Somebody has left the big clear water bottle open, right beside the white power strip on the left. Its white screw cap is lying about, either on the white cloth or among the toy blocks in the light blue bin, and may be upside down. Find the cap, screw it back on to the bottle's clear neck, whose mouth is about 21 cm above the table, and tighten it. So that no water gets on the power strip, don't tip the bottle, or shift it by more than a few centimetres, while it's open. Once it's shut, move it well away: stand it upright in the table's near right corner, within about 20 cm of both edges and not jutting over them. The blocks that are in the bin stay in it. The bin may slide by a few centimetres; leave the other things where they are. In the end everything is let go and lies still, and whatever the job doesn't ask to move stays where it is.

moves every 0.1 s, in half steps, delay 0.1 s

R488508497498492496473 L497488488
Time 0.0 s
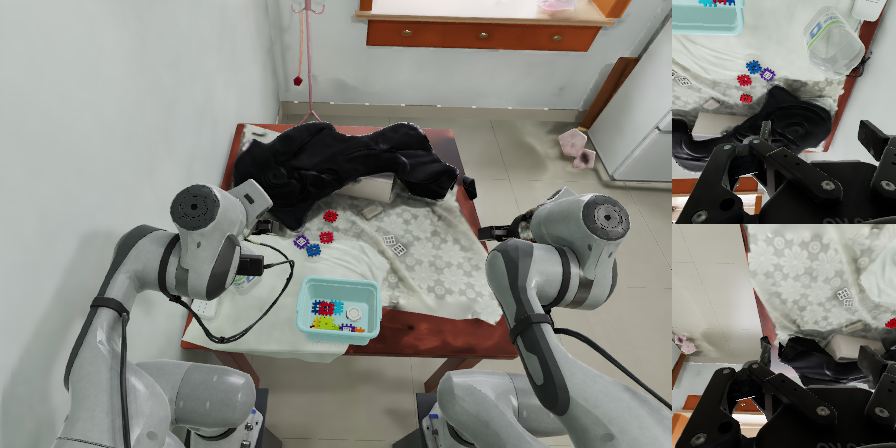C555 R598686372502588547400501501088e580644222 L450686374501588548400498505087e426644225

R473516495497482493473 L496474476
R456528491495472489476 L493456459
R450532487494468487485 L491450451
R450534486493466485494 L490450450
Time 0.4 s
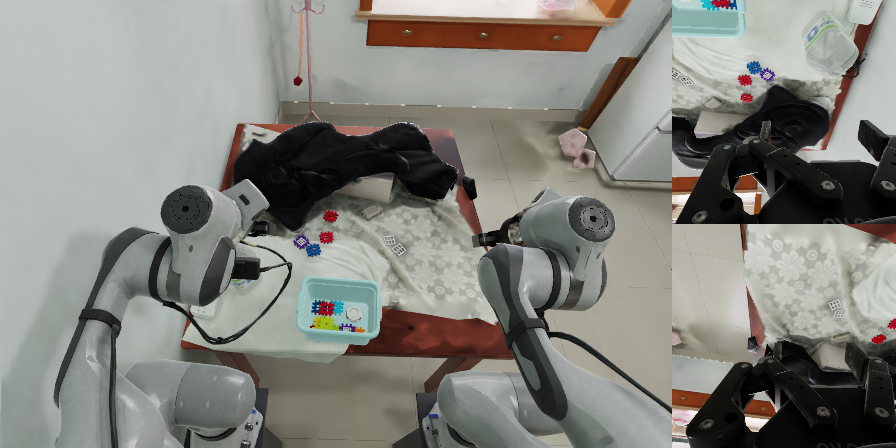C555 R591690371500589545401507486064e583644222 L449680369500588548400498504087e426648222

R450532487493466485500 L490450450500500500500
R450532487493468485500 L488450450
R449532488493468485500 L488450450502498499500
R449532488493466485500 L489450452
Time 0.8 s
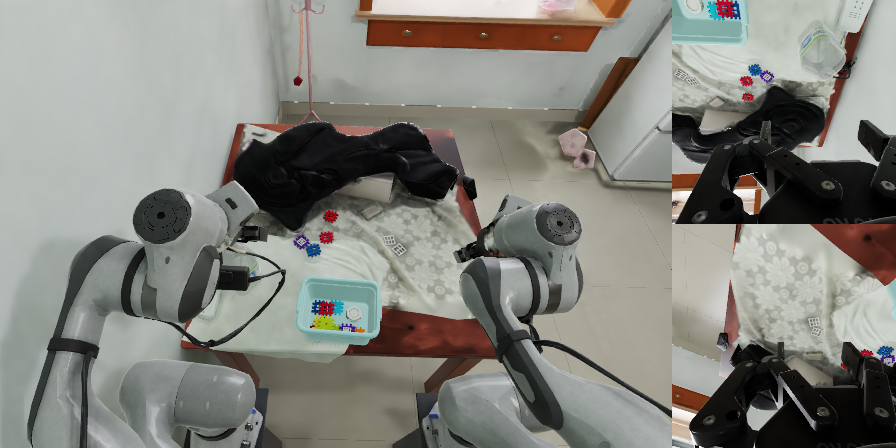C555 R581696368499591541409516461061e590645222 L447669359500587549400498504087e424656217

R450532487493466485500 L491450451
R451534489493466485500 L491450451
R449534490493466485500 L488450450
R449534490494466487500 L488450450
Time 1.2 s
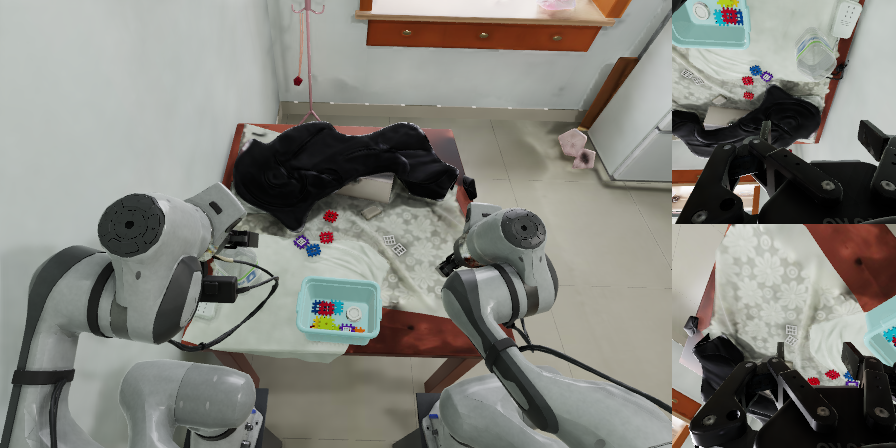C555 R570703365499593536424523439061e596644224 L445659349500587549400499503087e424660214

R449532490493466485500 L488450450
R449532490493466485500 L491450451499500498500
R448532491493468485500 L490450450
R448532493493468485500 L488450450
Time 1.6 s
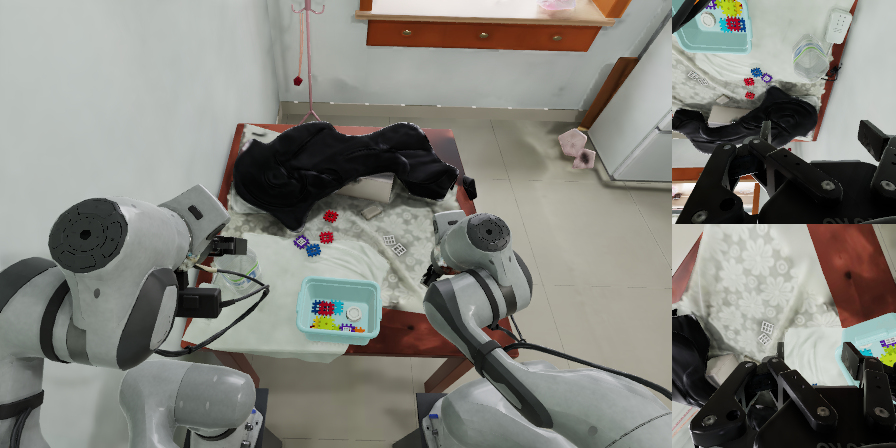C555 R560710363501595531445526421061e601639230 L444649340501587549400499503087e423663213

R449532490493466485500 L488450450500498500500
R449532490493466485500 L489450452
R449530490494466487500 L491450451
R448530493493466485500 L489448452
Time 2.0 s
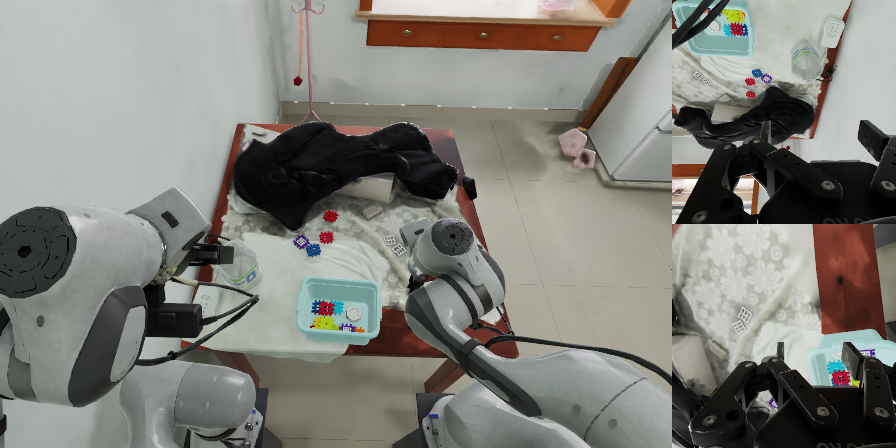C555 R549717360503596527470527409061e603633239 L442638330501587550400500502087e423663213

R450532492493466485500 L489448452
R448532493493466485500 L491456460500500500500
R448532491494466487500 L492466468
R449530490493468485500 L493484485
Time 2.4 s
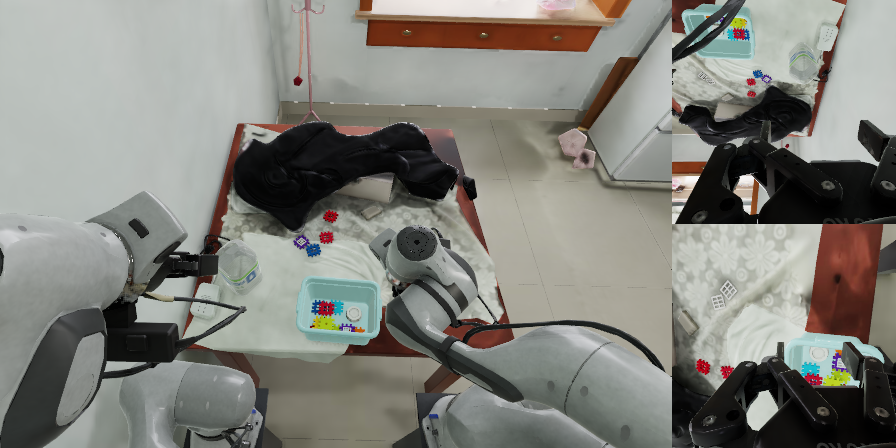C555 R537724358507597523500524403061e601625251 L440628320501586550400500502087e423661214

R449532490493468485500 L497494497
R448530491493466485500
R448532491493466485500
R449532490493466485500
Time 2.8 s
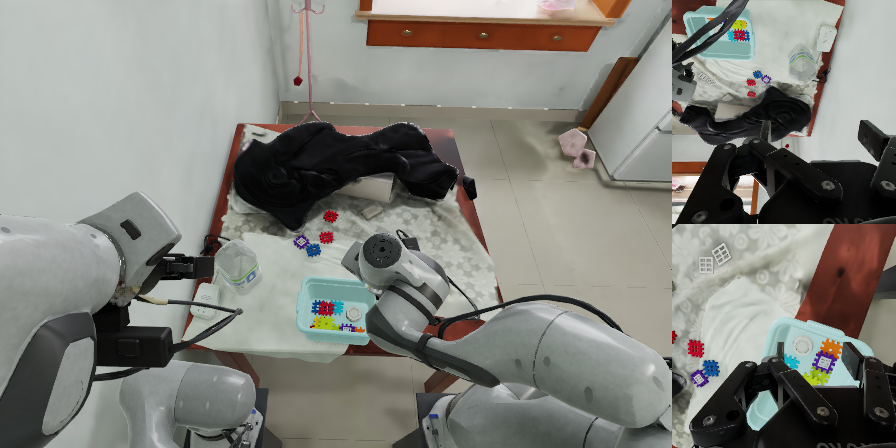C555 R528730356512597521523518405061e596620261 L440628319501587550400500502087e423661214

R448532493493466485500
R448532493493466485500
R450530492494470487500
R469518494497482493500
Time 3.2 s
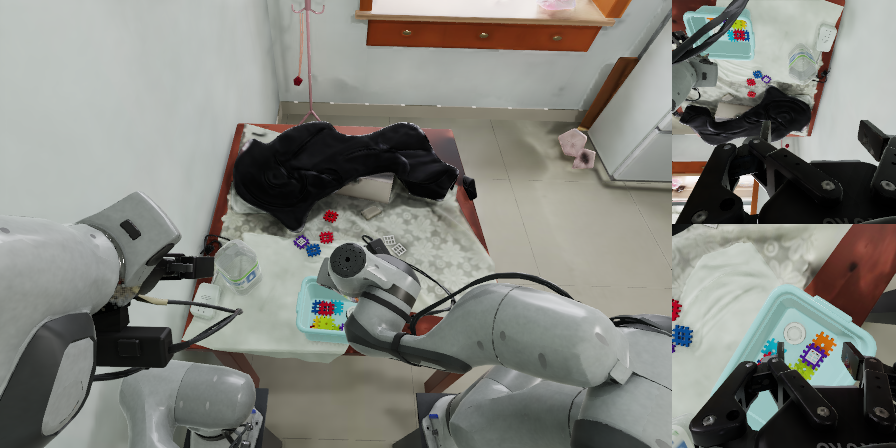C555 R517737353517596520550509414061e587616272 L440627319501587550400500502087e423661214

R477514497498484495500
R479512497499482492500
R472518495497484493500
R477514497497486493500
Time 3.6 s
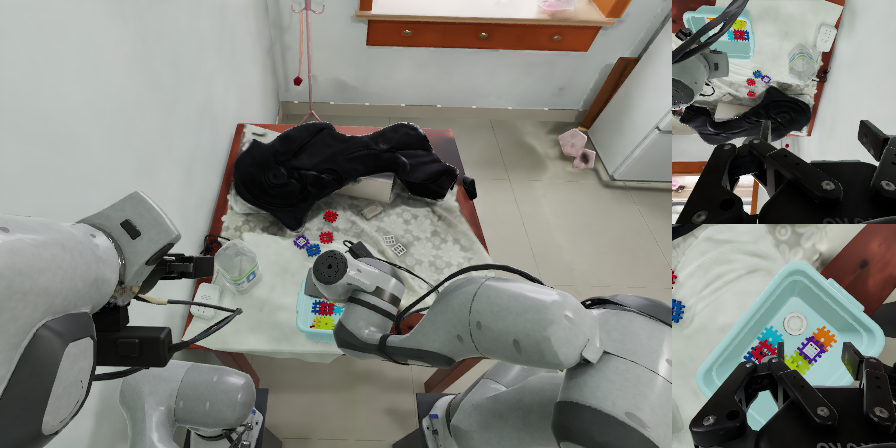C555 R512740352519596520559505420061e583616277 L440627319501587550400500502087e423661214

R489506500498492496500
R490506498500494496500
R490508498498492496500
R486510498498492496500
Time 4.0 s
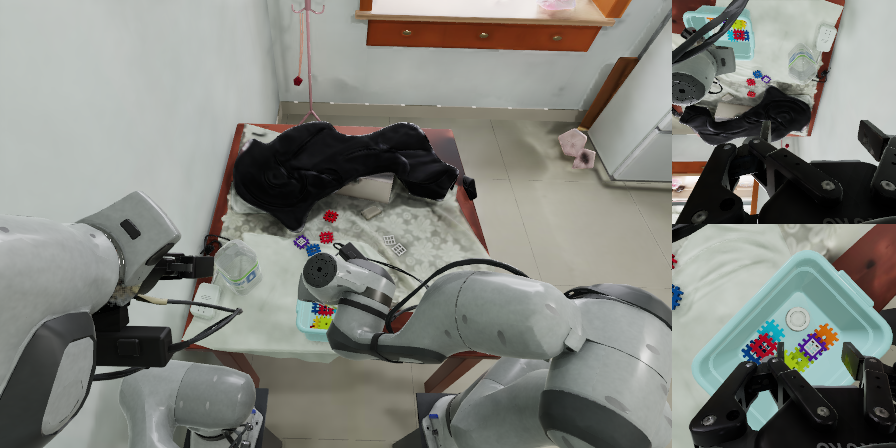C555 R510742352520596521565503424061e579615280 L440627319501587550400500502087e423661214

R486508498498492496500
R486508498498490496500
R492506497498494496500
hold
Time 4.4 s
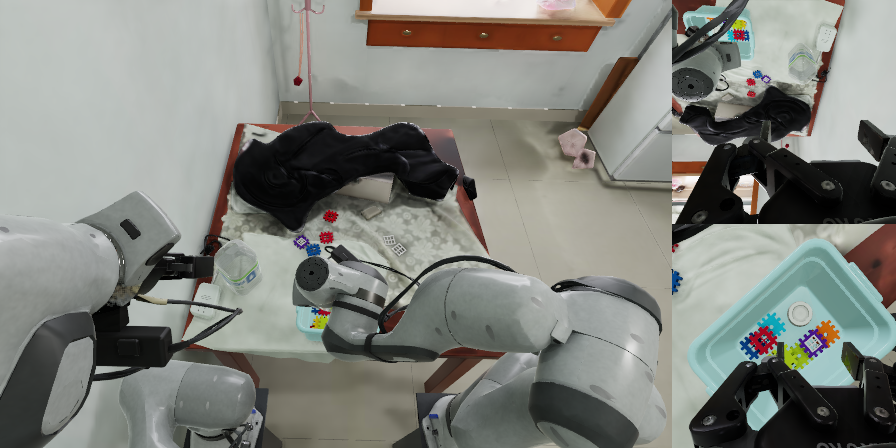C555 R507743351521596520569500428061e577615282 L440627319501587550400500502087e423661214

hold
hold
hold
R504516505
R509530509
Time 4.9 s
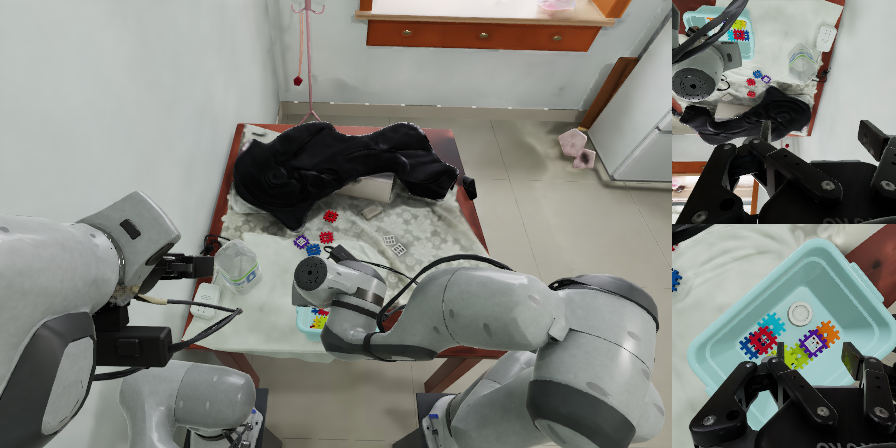C555 R507744351522595521569499428061e576616284 L440627319501587550400500502087e423661214

R515554518
R518562520
R518566520501500502500
R515564518
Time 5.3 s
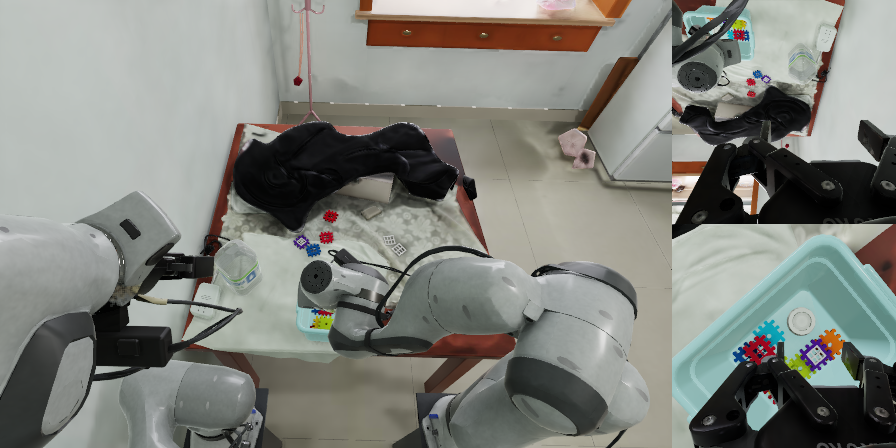C555 R510754354522595520569499428061e572616289 L440627319501587550400500502087e423661214

R515564518
R512564517
R507540510
R504532509
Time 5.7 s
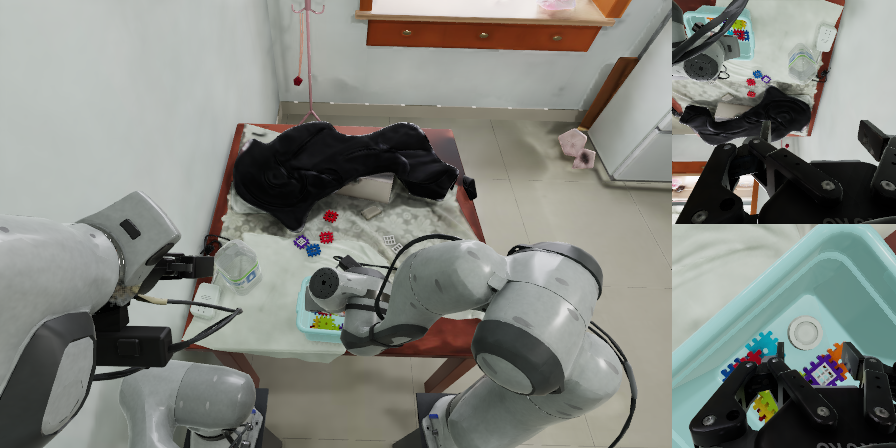C555 R513766357522595520569499428061e566618299 L440627319501587550400500502087e423661214

R506530508
R509540509
R505530511
R502518510
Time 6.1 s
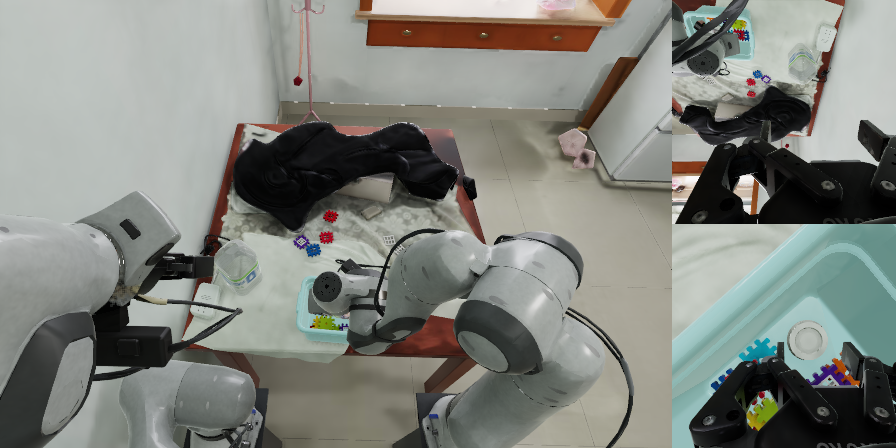C555 R515774359522595520569500428061e562621305 L440627319501587550400500502087e423661214

R502516505
R503520503
R502516505
R500512504
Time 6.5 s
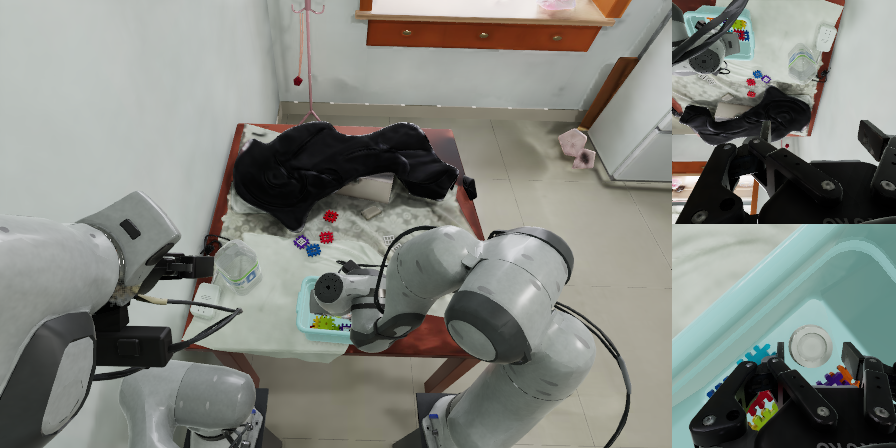C555 R516776359522595521569500428061e561622308 L440627319501587550400500502087e423661214

R502512504
R502514504
R502512504
R500506504
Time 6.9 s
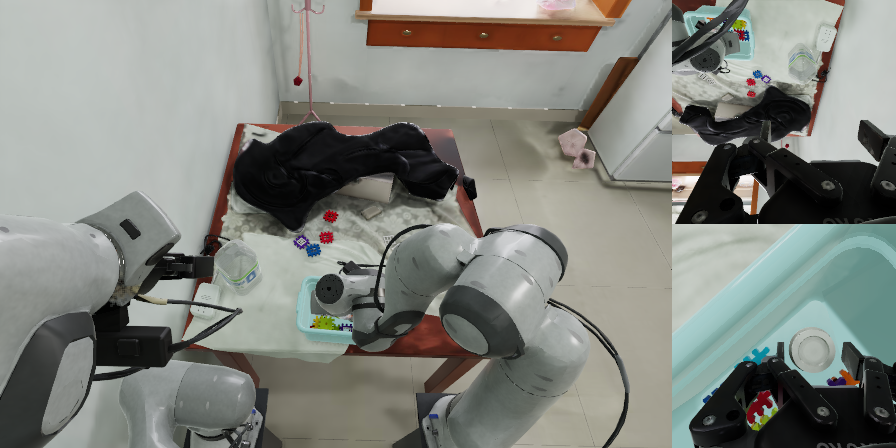C555 R516779360522595521569500428061e560623310 L440627319501587550400500502087e423661214

hold
hold
hold
hold
R500502500500500500460
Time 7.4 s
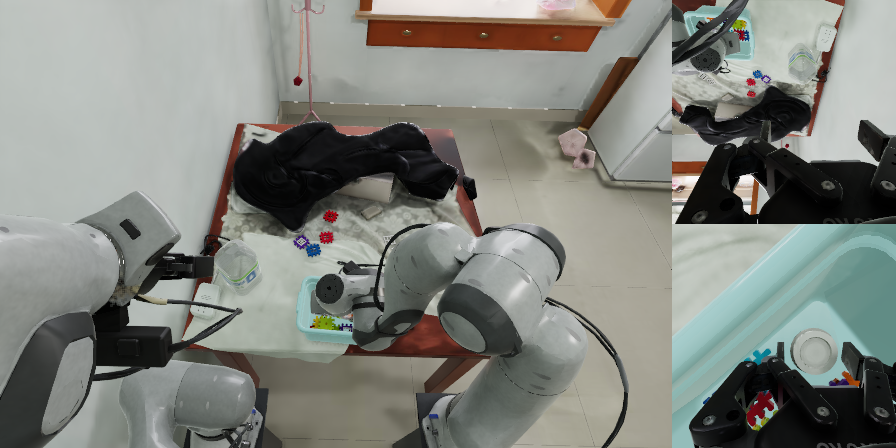C555 R516779360522595521569500428061e559623311 L440627319501587550400500502087e423661214

R500502500500500500460
R500502500500500500460
R500502500500500500460
R500502500500500500460
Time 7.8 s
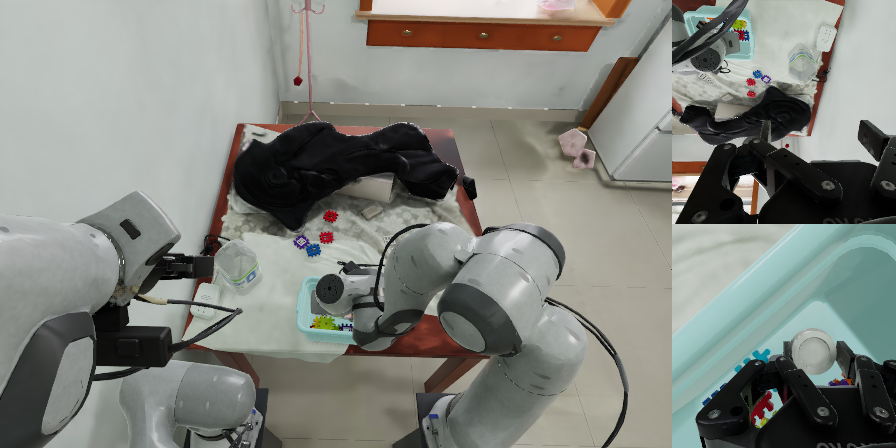C555 R516779360522595521569500428049e559623311 L440627319501587550400500502087e423661214

R500502500500502500460
R495478494
R491456489
R485424482
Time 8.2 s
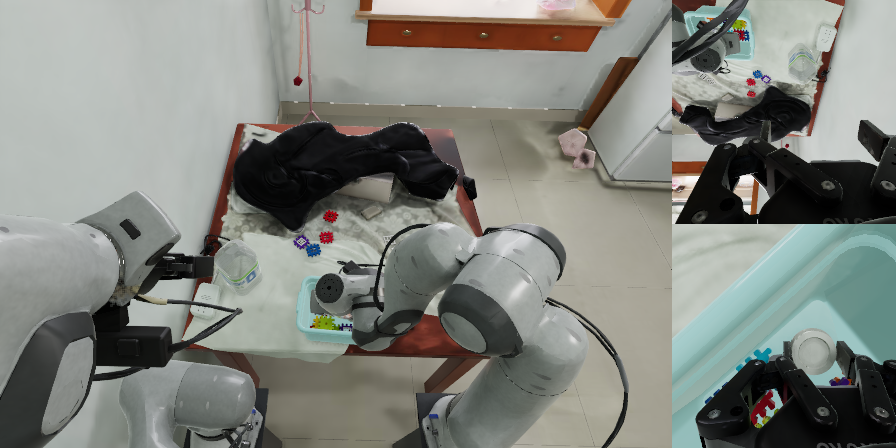C555 R514776360521595521569500427049e561622307 L440627319501587550400500502087e423661214

R485410476
R484408474
R483410473
R478414477
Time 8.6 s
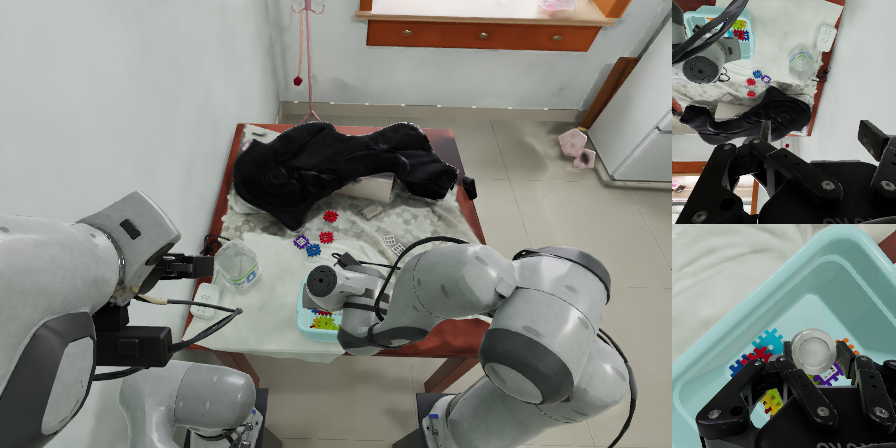C555 R511759357522595521569501427049e568617294 L440627319501587550400500502087e423661214

R471414480
R457428493499496498490
R446444502
R440468512497496499490
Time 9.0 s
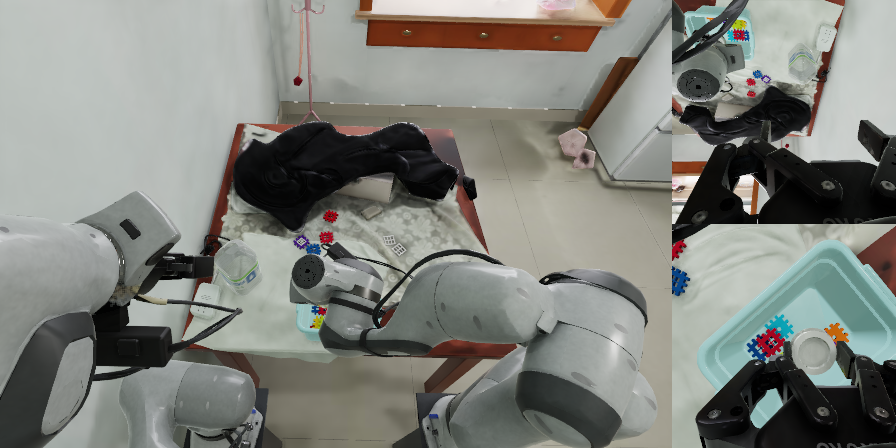C555 R504743355521595522570501429049e573616286 L440627319501587550400500502087e423661214

R439478517
R439482517497496499490
R439480517
R438478517500496500490
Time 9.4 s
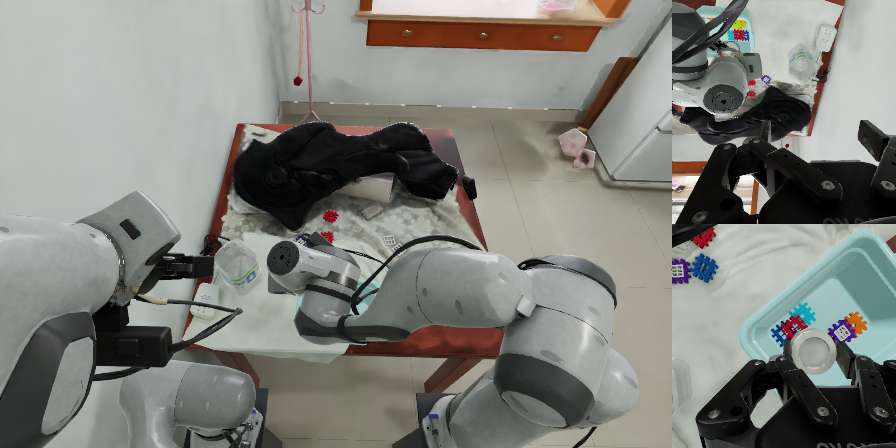C555 R491739359520595522572500430049e568617291 L440627319501587550400500502087e423661214

R438480519500496500490
R438482519499494498490
R438480517
R436480518499496498490
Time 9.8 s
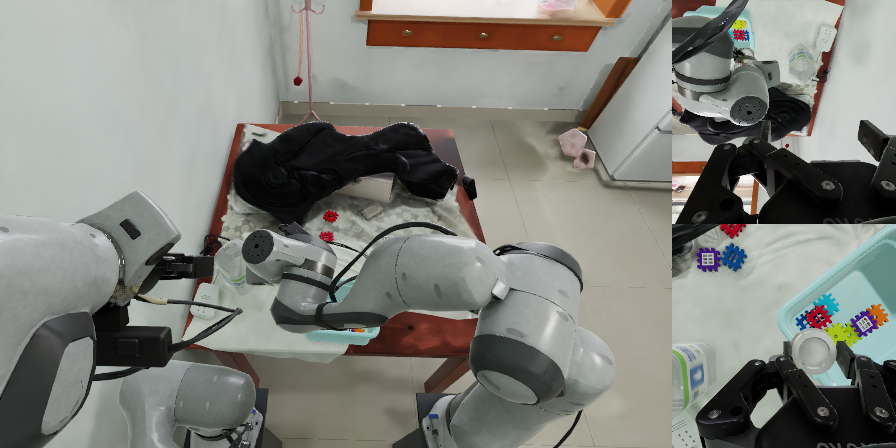C555 R478735363519596522574501433049e561619298 L440627319501587550400500502087e423661214

R438478519
R440480518501496497490
R438480519499494498490
R435480516
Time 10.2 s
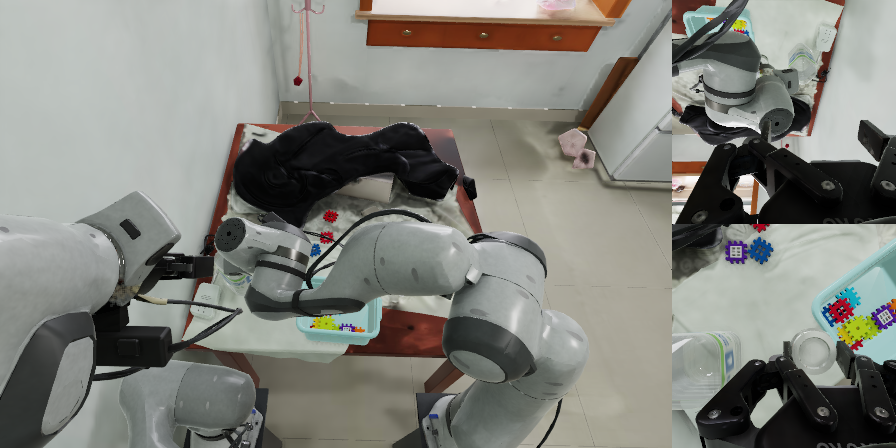C555 R464731368519595523576501435049e553624305 L440627319501587550400500502087e423661214

R438478517499496498490
R438478517499496498490
R437480516499496498490
R438478519499494498490
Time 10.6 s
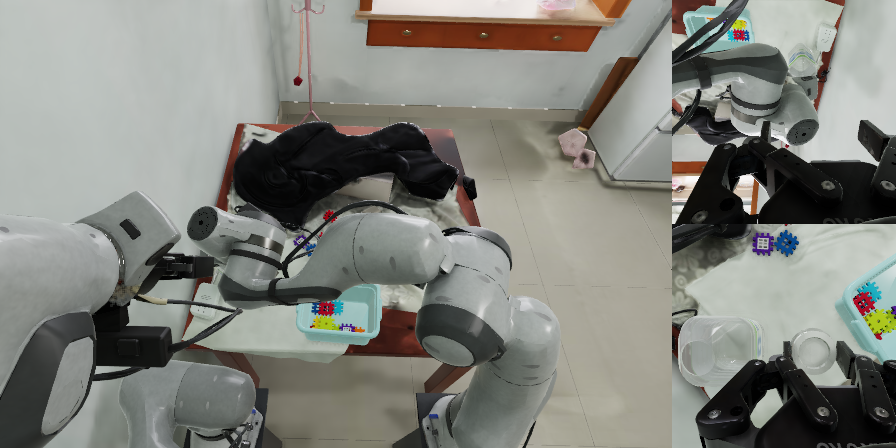C555 R453727372518595524578501437049e546628310 L440627319501587550400500502087e423661214

R442478518
R462486508
R469488505499498498490
R472488506
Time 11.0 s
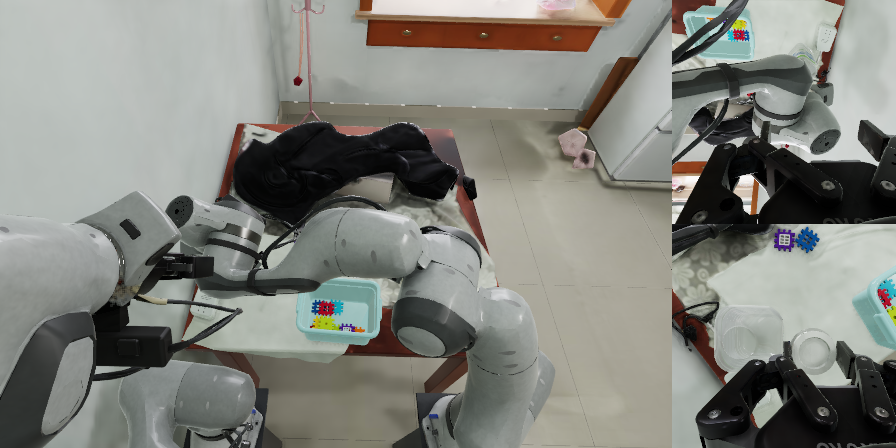C555 R443724376518595524579500439049e539635315 L440627319501587550400500502087e423661214

R468486506500496500490
R474490505
R485494500
R488492499
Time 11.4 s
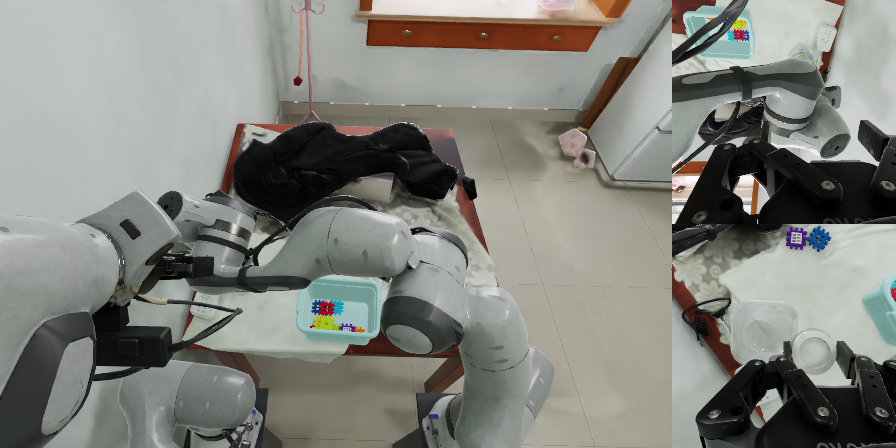C555 R437723378518595525580501440049e535638317 L440627319501587550400500502087e423661214

R487492500
R486492502
R486494502
R487494500499498498490
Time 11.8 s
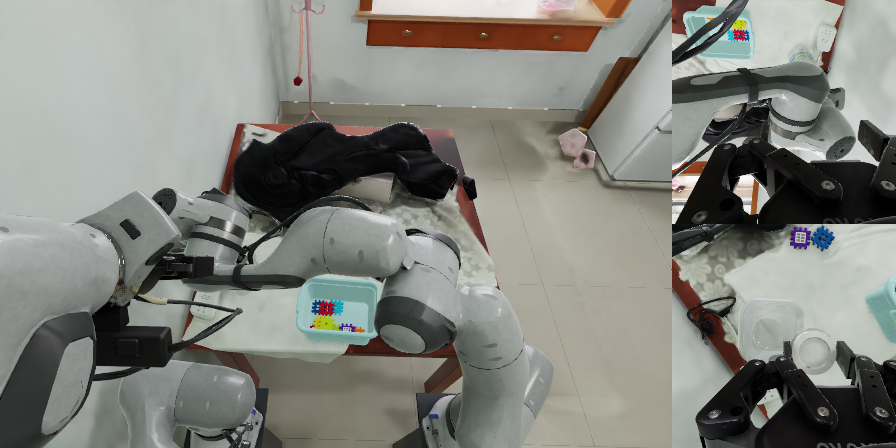C555 R435722378518595525580501440049e534640317 L440627319501587550400500502087e423661214

R488494499
R494494496
R498496496
R500496496
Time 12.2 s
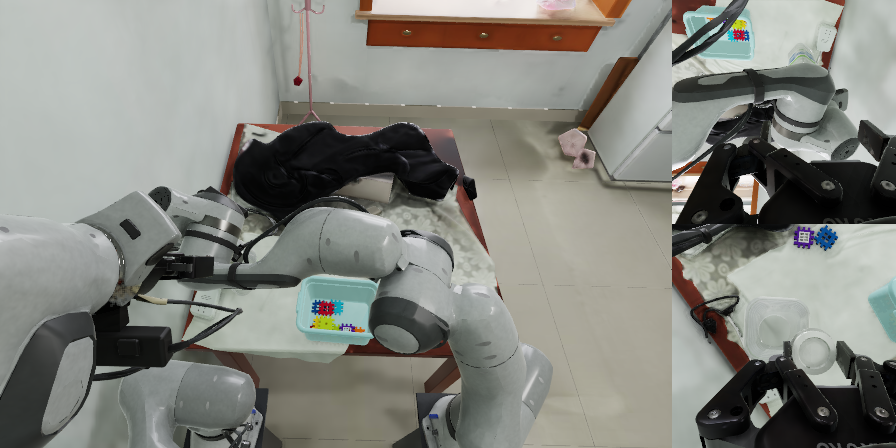C555 R433722379518595525580500440049e532642318 L440627319501587550400500502087e423661214

R500496496
R500496496
R500498496
hold
hold
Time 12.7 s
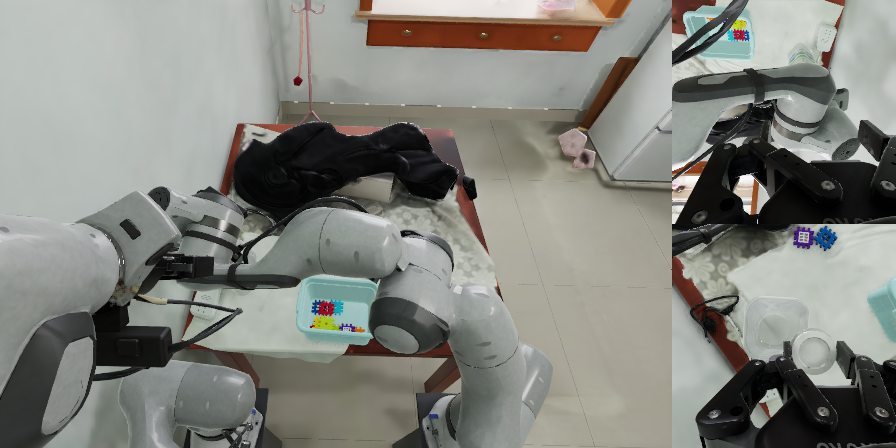C555 R433721379518595525581500441049e531643318 L440627319501587550400500502087e423661214

hold
R493504514
R486508528
R477514546498498501490
R475516547
R478510539
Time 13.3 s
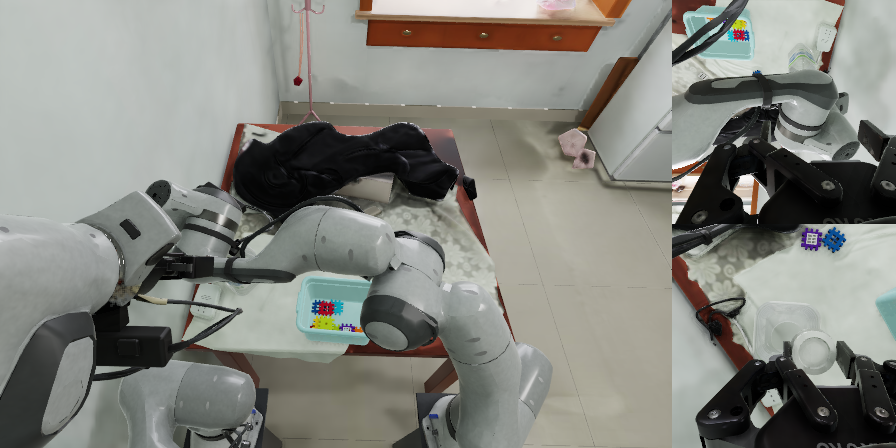C555 R430723385517596524581500441049e529647320 L440627319501587550400500502087e423661214

R486516522
R492520510
R495522509
R495516509
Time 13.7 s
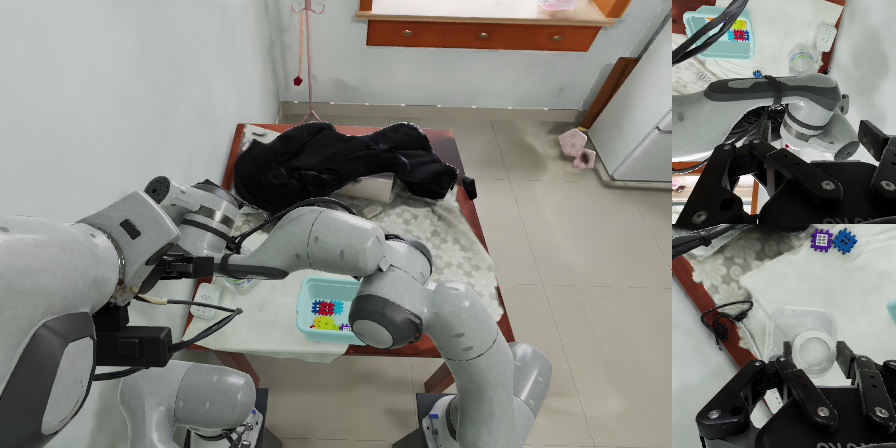C555 R428727389518596524581499442049e525653323 L440627319501587550400500502087e423661214

R498514505
R499516503
R499516503
R501514502494500505490
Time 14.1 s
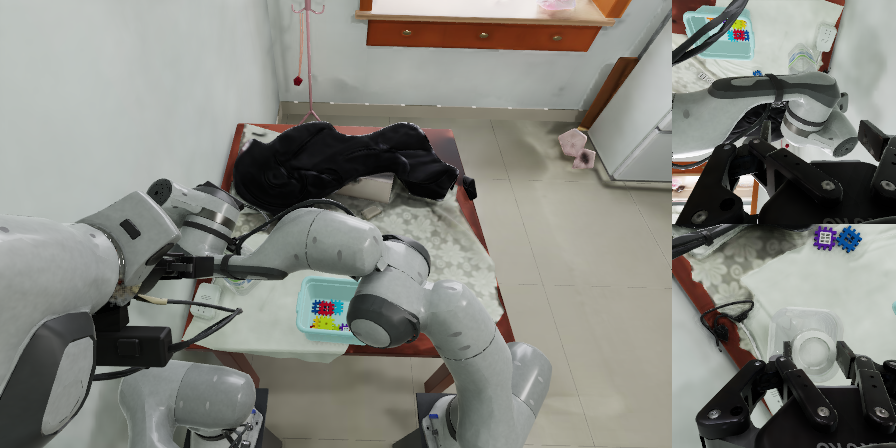C555 R428729389517596524581500442049e525654323 L440627319501587550400500502087e423661214

R500514500485500511490
R500514500473500519490
R500516500469500523490
R499516498472500520490
